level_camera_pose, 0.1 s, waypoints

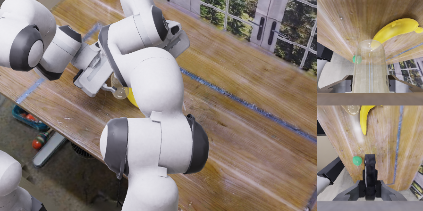R 32 1144 830, 36 88 -30, 70 -5 71, 16. L -135 1305 911, 81 36 -46, 49 0 87, 57. Camera 1438, 0 85 53, 100 0 0
R508786458536588470570495571016 L466826478581536454549500587057

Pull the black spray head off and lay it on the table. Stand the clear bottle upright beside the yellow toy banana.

R512789457540586468571494570010 L469825479582535455549500587050
